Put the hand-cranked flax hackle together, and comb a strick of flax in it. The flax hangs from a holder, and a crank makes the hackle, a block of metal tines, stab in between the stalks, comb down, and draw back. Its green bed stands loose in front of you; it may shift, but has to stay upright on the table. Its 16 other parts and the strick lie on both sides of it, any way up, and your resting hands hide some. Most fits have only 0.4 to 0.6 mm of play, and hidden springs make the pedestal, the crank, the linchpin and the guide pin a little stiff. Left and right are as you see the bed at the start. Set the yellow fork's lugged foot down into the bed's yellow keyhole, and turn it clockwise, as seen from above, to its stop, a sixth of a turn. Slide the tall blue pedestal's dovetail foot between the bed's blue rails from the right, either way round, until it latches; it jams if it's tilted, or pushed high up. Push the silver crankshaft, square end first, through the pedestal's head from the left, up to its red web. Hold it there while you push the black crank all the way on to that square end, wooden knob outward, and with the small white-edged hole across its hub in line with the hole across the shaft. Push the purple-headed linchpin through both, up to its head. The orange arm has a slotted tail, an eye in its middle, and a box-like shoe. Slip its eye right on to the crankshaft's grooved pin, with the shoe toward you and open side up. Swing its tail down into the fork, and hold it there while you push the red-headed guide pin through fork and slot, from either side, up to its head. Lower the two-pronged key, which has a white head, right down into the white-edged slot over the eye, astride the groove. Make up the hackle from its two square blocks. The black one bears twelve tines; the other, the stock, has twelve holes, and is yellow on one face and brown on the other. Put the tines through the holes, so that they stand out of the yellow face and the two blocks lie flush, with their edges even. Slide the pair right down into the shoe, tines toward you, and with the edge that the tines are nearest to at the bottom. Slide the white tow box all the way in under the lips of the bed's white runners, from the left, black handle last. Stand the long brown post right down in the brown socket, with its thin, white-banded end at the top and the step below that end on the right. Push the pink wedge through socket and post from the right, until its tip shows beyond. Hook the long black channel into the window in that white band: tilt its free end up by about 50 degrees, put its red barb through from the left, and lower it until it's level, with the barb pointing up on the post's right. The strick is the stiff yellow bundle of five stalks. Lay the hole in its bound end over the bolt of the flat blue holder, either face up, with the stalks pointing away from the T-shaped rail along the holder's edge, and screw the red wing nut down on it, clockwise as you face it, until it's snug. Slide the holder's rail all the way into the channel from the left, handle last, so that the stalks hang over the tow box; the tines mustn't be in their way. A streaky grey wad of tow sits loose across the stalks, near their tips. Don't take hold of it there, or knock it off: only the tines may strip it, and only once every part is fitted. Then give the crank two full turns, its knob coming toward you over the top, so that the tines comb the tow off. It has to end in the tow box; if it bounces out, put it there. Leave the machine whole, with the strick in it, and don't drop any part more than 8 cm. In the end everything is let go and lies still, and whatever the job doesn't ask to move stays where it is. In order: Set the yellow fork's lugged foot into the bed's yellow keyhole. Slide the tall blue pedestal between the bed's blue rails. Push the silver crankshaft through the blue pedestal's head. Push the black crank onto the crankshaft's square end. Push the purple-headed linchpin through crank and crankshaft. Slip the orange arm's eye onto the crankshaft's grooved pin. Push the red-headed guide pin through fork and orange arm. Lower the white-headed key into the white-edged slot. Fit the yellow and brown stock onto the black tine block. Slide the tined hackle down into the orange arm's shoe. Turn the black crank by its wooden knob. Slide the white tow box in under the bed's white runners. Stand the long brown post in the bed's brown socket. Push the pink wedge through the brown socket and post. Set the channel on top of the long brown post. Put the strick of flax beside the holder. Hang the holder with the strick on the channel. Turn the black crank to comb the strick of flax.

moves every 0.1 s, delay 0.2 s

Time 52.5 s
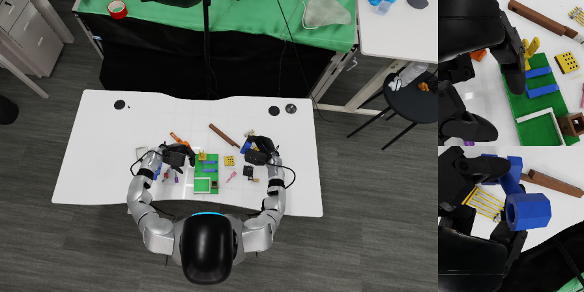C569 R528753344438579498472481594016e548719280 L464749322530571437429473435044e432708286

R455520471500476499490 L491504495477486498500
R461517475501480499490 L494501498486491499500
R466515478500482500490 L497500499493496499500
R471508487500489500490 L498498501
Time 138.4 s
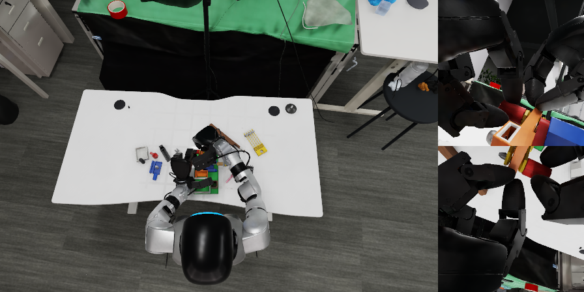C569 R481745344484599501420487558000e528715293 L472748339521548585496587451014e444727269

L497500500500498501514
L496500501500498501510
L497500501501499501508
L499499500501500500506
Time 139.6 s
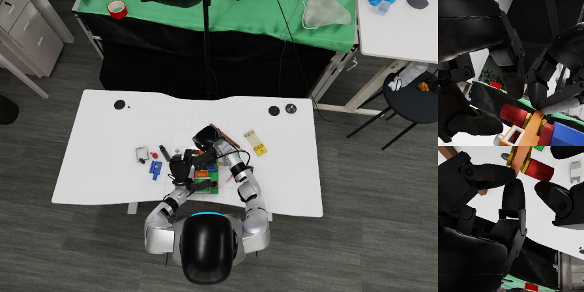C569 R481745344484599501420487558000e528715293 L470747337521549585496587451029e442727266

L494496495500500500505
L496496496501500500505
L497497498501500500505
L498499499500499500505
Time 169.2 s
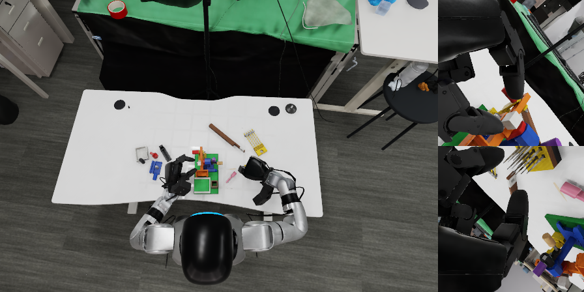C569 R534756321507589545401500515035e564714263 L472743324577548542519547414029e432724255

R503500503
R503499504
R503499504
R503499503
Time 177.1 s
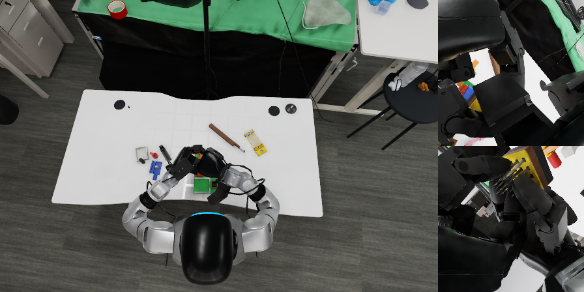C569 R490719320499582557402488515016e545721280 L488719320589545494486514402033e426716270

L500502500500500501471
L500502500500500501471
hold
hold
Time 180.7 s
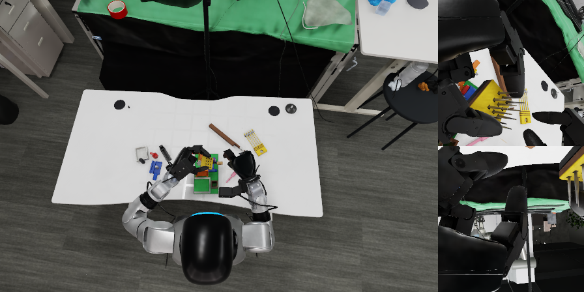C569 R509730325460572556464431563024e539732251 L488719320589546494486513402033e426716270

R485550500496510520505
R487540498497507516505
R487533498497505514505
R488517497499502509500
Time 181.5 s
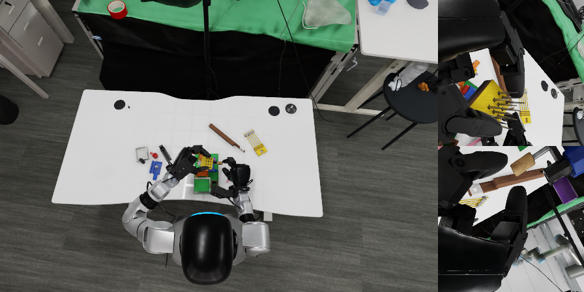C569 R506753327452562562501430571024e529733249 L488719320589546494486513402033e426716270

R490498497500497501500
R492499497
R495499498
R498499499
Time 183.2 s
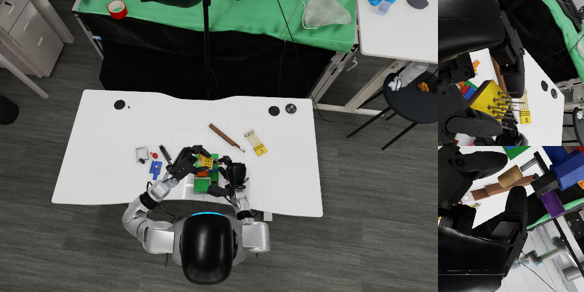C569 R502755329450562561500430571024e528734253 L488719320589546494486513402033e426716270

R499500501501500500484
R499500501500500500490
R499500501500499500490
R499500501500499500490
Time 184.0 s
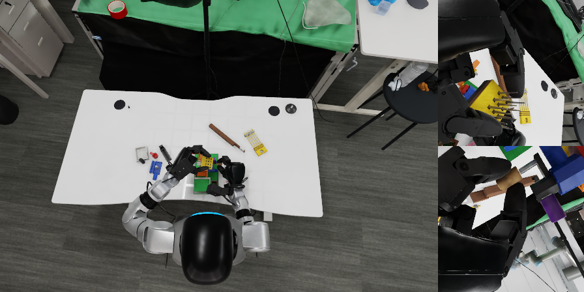C569 R501756329449561561500430571013e527734255 L488719320589546494486513402033e426716270

R501501503
R501502506
R501500511
R501498514
R501493515
R501488515
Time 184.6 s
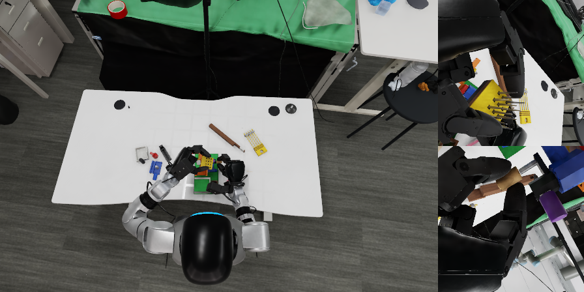C569 R501755333449561561499429570013e527734257 L488719320589546494486513402033e426716270

R501482510
R501477507
R501475501
R502484499e501501495 Le500500500
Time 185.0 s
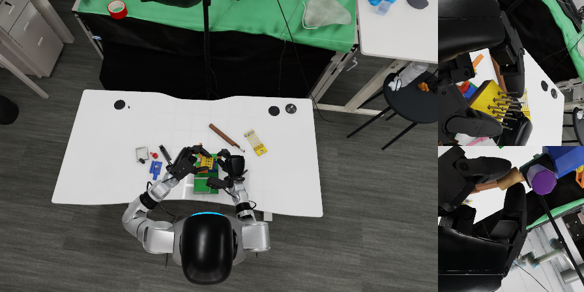C569 R501751337449562560498430572013e527733259 L488719320589546494486513402033e426716270

R501486497
R500489497
R500490496
R500493498
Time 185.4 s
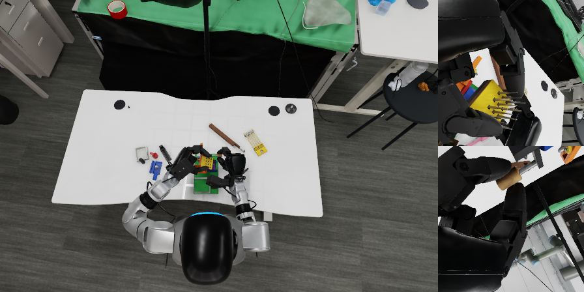C569 R501746336450562560499430571013e527734258 L488719320589546494486513402033e426716270

R500496499
R500498500
R500498500
R500498499
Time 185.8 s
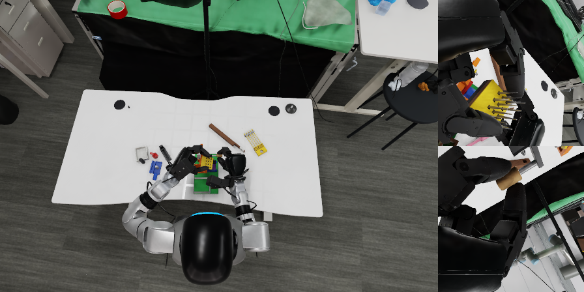C569 R501745335450562560499430571013e527734256 L488719320589546494486513402033e426716270

hold
hold
hold
hold
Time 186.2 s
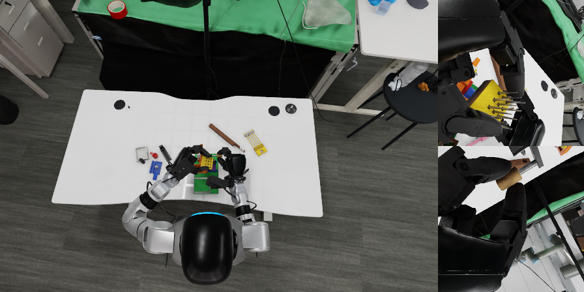C569 R501745335450562560499430571013e527734256 L488719320589546494486513402033e426716270

hold
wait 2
L499502499505507506490
L497505499511514512490
L495508499515519517490
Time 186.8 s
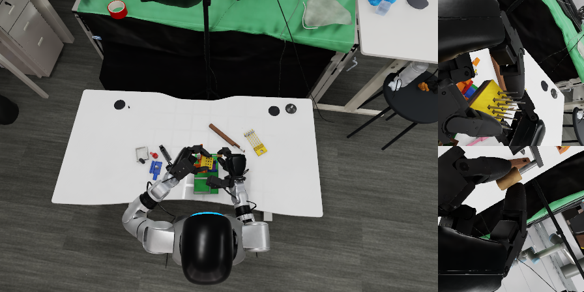C569 R501745335449561561500430571013e527734256 L488719320588547492484514402033e425715270

L495509498516521517490
L495509498516521517490
L495509498516521517490
L495509498516521517490
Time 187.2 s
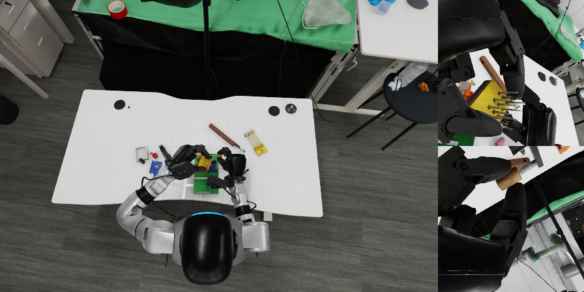C569 R501745335449561561500430571013e527734256 L486721319574565483456526414033e423710273

L494509499516521518490
L494509499516520518490
L493509499516520518490
L493509499516520517490
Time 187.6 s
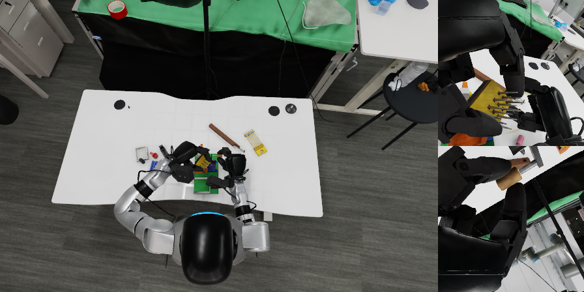C569 R501745335449561561500430571013e527734256 L485723319553583480430529435033e423706277

L493509499516520517490
L493509499516520517490
L493508499516520518490
L493508500516520518490
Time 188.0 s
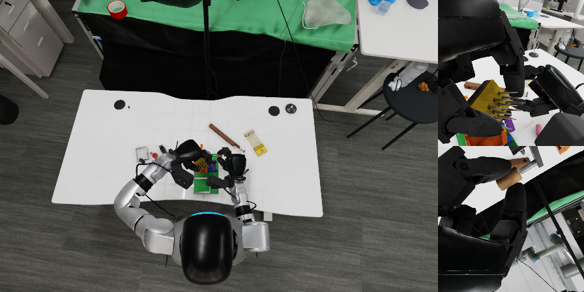C569 R501745335449561561500430571013e527734256 L483726318530595488411523462033e424702281

L494508500515520517490
L494509499514519516490
L494510499513517515490
L496513499508510509490
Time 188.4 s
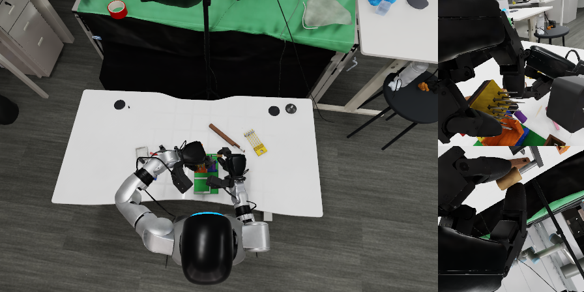C569 R501745335449561561500430571013e527734256 L481728317508600503401508490033e425699285

L497514499504504504490
L499509500
L500504501
hold
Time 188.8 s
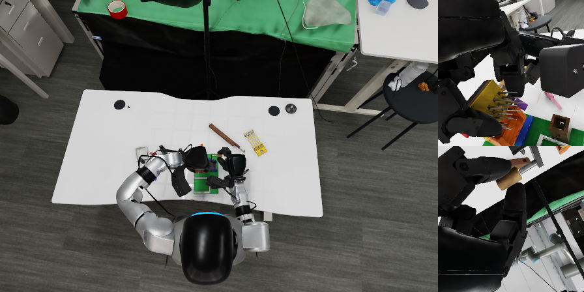C569 R501745335449561561500430571013e527734256 L480732316499600510400499500033e426699286

hold
hold
hold
hold
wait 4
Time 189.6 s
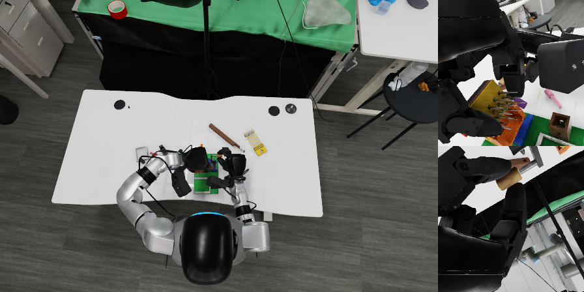C569 R501745335449561561500430571013e527734256 L480733316499599510400499500033e426699285

hold
L499500501500501499490
L497500501501503498490
L497501501
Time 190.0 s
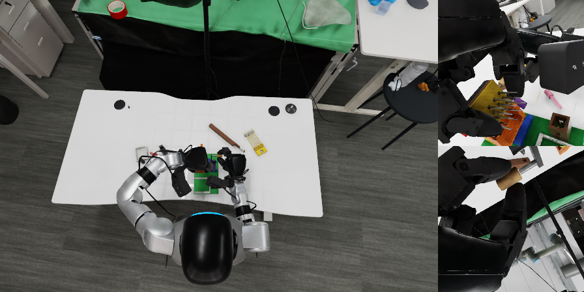C569 R501745335449561561500430571013e527734256 L480733316500600510400500500033e426699285

L498500501
L498501501
hold
hold
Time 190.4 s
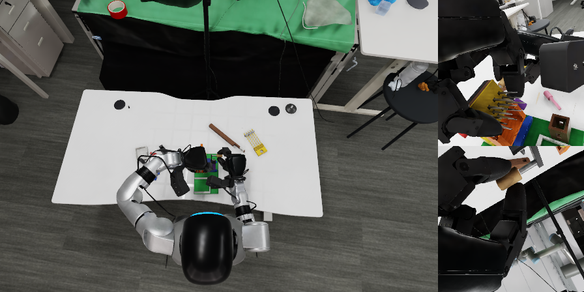C569 R501745335449561561500430571013e527734256 L480733316502600510400502502033e426699285

L498503500501500502490
L498506500
L499506499501501502490
L500507498
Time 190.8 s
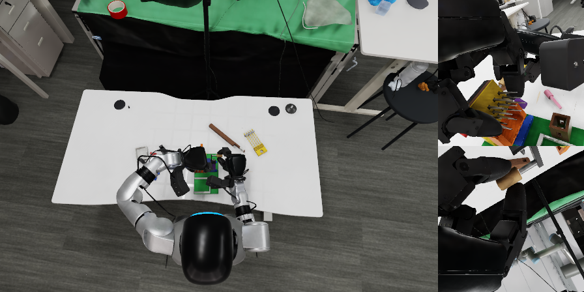C569 R501745335449561561500430571013e527734256 L480733316501599510400501502033e426700285

L500509498
L500508498
L500508498
L499509497
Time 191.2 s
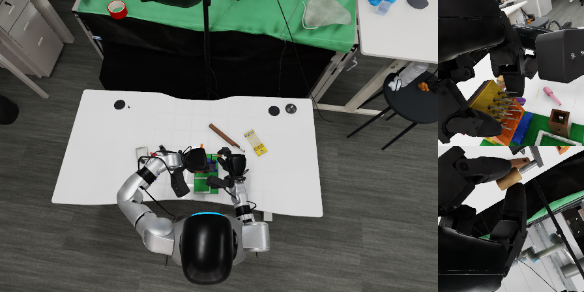C569 R501745335449561561500430571013e527734256 L480735316501599511400500503033e426700285

L499509497
L500509498
L500509498
L500508498
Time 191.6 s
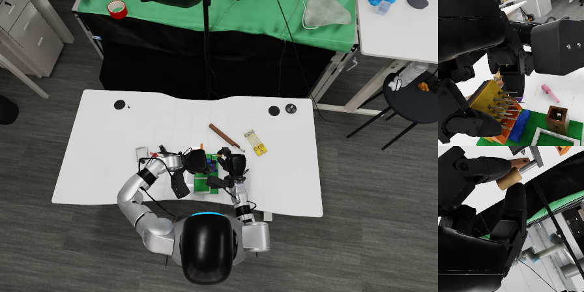C569 R501745335449561561500430571013e527734256 L480738315501599511400501503033e426701284

L499509498
L500509497
L500509498
L500506498
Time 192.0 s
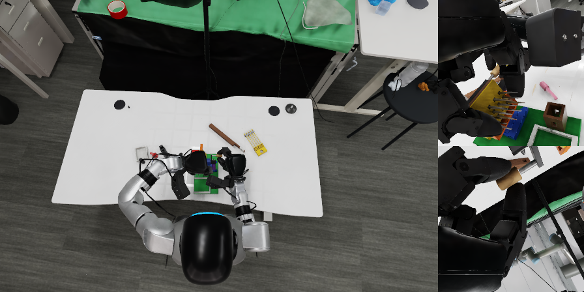C569 R501745335449561561500430571013e527734256 L480740314501599511400501503033e426702284

L500504499
L500502499
L500502499
L500502498
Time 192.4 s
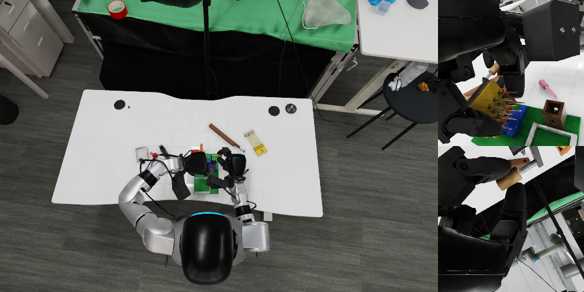C569 R501745335449561561500430571013e527734256 L480741314501599511400500503033e426703284

L500502498
L500502499
L500502499
L499501499
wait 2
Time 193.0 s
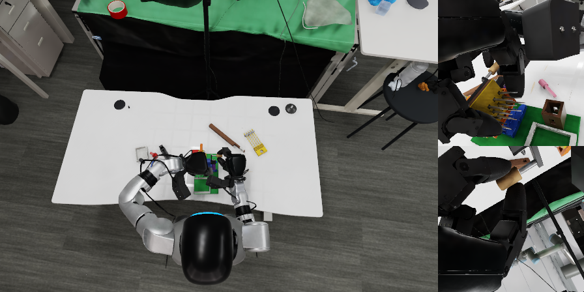C569 R501745335449561561500430571013e527734256 L480742314500599511400500503033e427703284

hold
L499500501501500501490
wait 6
L500499501500500500533
L500499501500500500533
L500499501500500500525
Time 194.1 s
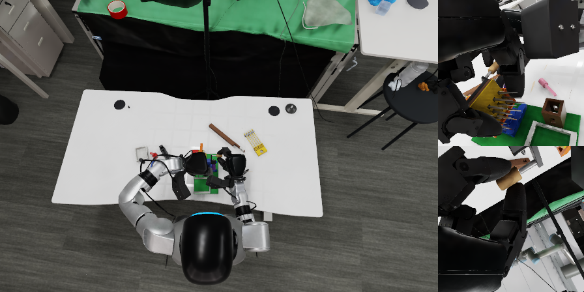C569 R501745335449561561500430571013e527734256 L479742314500599512400499503033e426703284

L501499501500500500518
L501499500500500500512
L501500500500500499509
L501499499500500499507
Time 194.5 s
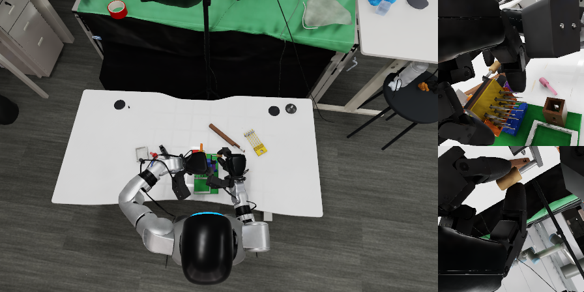C569 R501745335449561561500430571013e527734256 L479742315499599512400498503053e427703284

L501500499500500499506
L501500500500500500506
L500500499500500500506
L500494502500500500505
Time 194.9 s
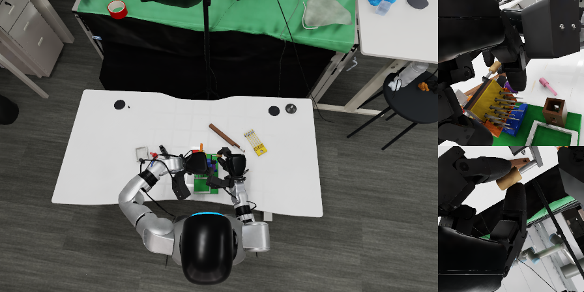C569 R501745335449561561500430571013e527734256 L479742314499599512400499503055e426702284

L500487504500500500505
L500483506500500500505
L500484506500499499505
L500490504500499499505
L499495503500499500505
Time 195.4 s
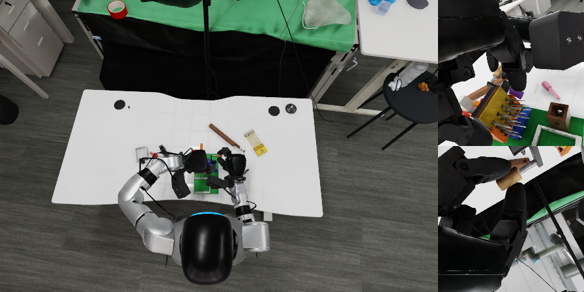C569 R501745335449561561500430571013e527734256 L480737316499599512400499503055e426701285

L500497502500500500505
L499498502500500500505
L499498502500500500505
L500499502500499500505
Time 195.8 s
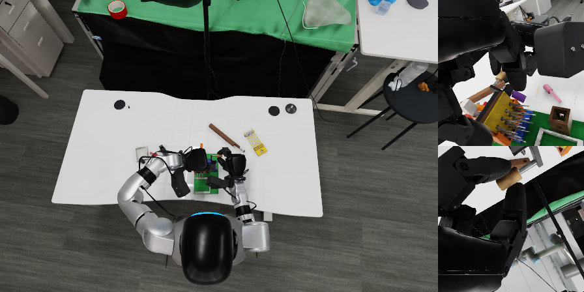C569 R501745335449561561500430571013e527734256 L479736316499599512400499503056e426700285

L500499502500499500505
L500499501500500500505
L500499501500500500505
L500500500500500500505
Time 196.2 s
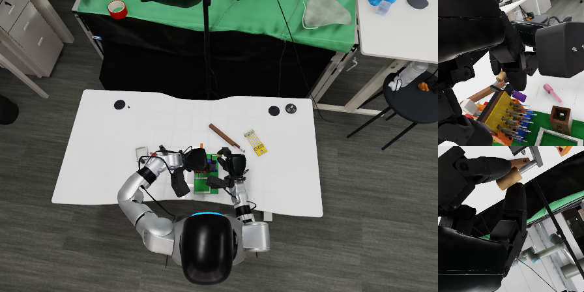C569 R501745335449561561500430571013e527734256 L479736316499599512400499503056e426700285

L501500500500500500505
hold
L495484498497496496500
L490467496495491492500
L484462494491484487500
L483468492488480483500
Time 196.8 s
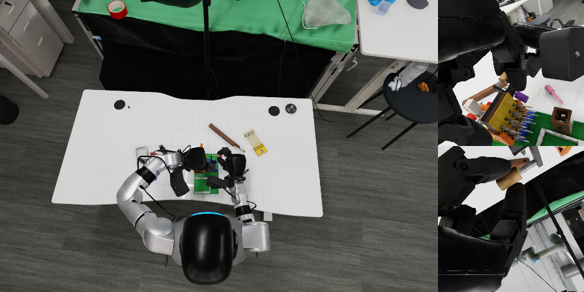C569 R501745335449561561500430571013e527734256 L477731316502600509400502498056e424698283

L481481492486477482500
L481488493487477482500
L481494495487476482500
L480495495487476483500
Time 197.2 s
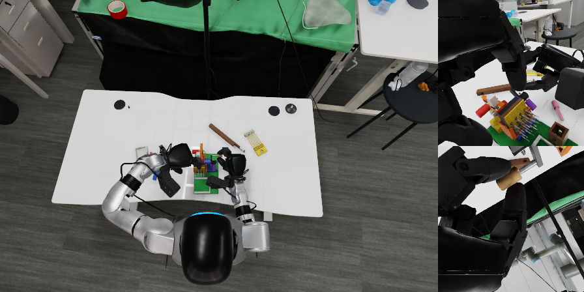C569 R501745335449561561500430571013e527734256 L469724314520598496407518469056e417694274

L479496495487475484500
L478496495487475484500
L477497495487475485500
L476497495486475486500
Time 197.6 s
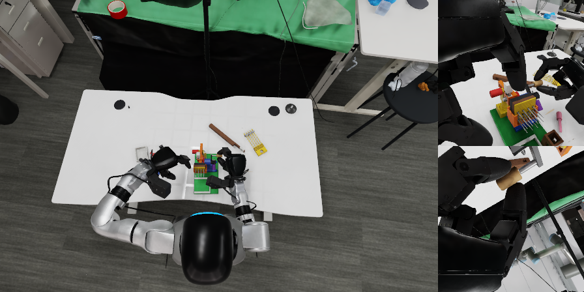C569 R501745335449561561500430571013e527734256 L461723311541591489425526439056e413690264

L474498495486475487500
L474498495485474488500
L473501494485475488500
L473503494484475488500
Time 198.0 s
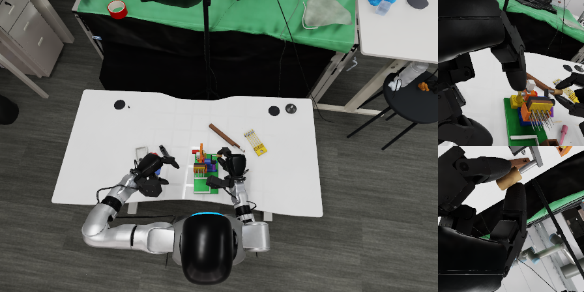C569 R501745335449561561500430571013e527734256 L452723309557581489453522415056e411683257

L476511494486479491500
L477518495488482494500
L485515496493490497500
L491510497496495500500
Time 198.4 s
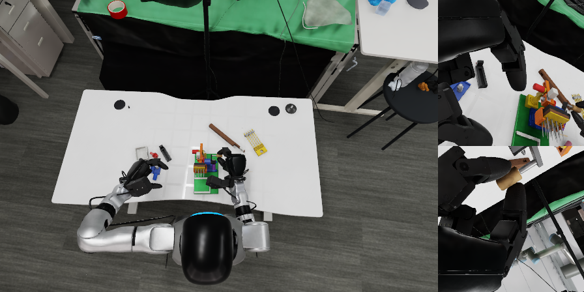C569 R501745335449561561500430571013e527734256 L444725307570572493478512403056e412678255

L495505497
L496505497
L496505497
L496505497
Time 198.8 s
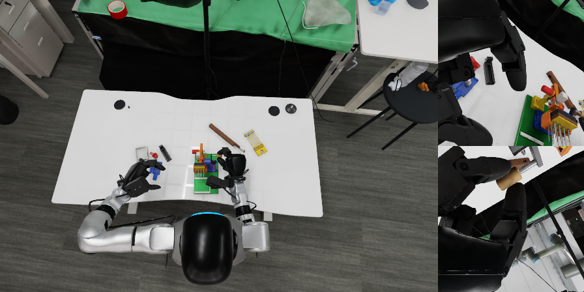C569 R501745335449561561500430571013e527734256 L443726307571570495482510402056e411679254

L496504497
L497503498
L499502499
hold
hold
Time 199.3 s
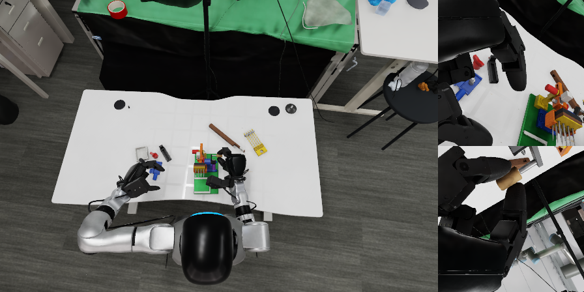C569 R501745335449561561500430571013e527734256 L442727306570571494483509402056e411679254

R500502503
R499503506
R499509507
R500515506
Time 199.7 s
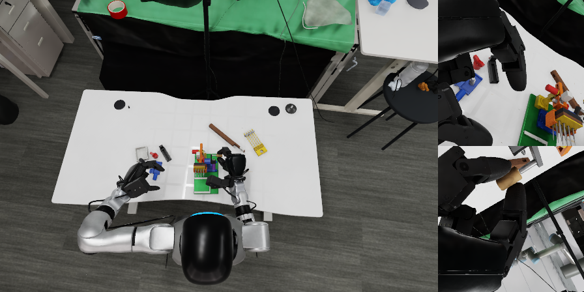C569 R501745336450561561500430571013e527734257 L442727306570571494483509402056e411679254

R500519502
R500521498
R500515497
R500512494
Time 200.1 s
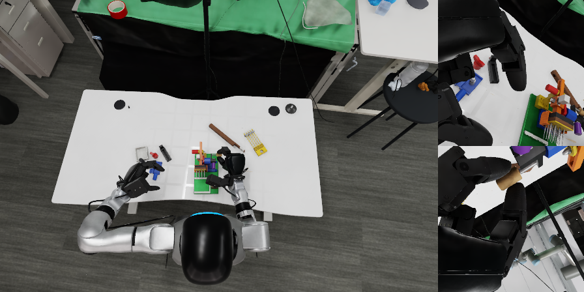C569 R501751337450561561500429571013e527733260 L442728306570571494483508402056e411679254

R501511492
R501512490
R500509492
R500507492
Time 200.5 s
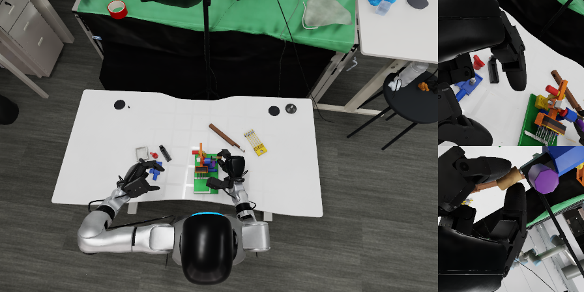C569 R501754335449560561501429570013e528733259 L442728306570571494483508402056e411679254

R501506491
R501505490
R501504491
R500503491
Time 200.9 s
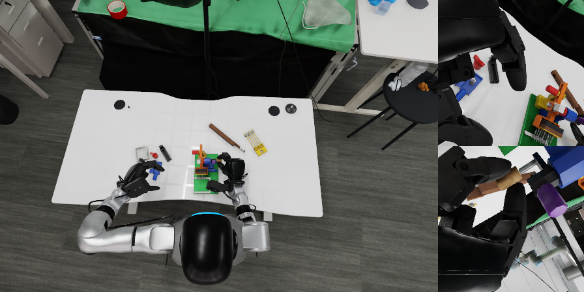C569 R501755333449561561501429571013e528734257 L442728306570571494483508402056e411679254

R500502492
R500502494
R500501497
R500501498
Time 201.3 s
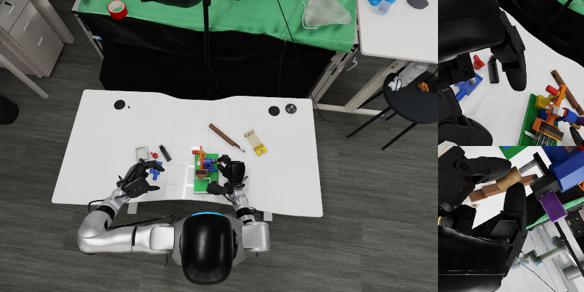C569 R501756330449561561501429571013e528734255 L442728306570571494483508402056e411679254

R500502498
R500502498
R500502498
R500502498
R500502499
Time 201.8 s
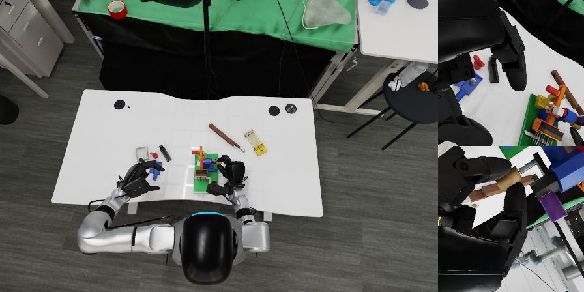C569 R501756330449561561501429571013e528734255 L442728306570571494483508402056e411679254

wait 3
R500501499500500499535
R500501499500500499535
R501501500500500500527
R501499501500501500518
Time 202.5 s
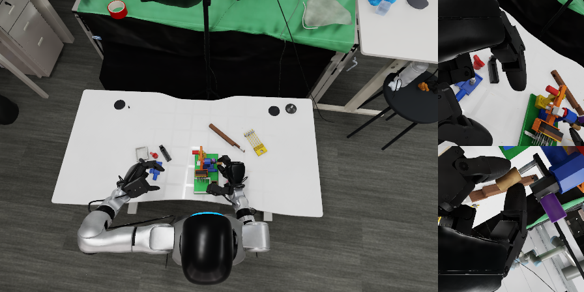C569 R501756330449561561499429571024e528734255 L442728306570571494483508402056e411679254

R501499501500501500512
R500498501501501500509
R500499501500500501507
R500499501500500501506
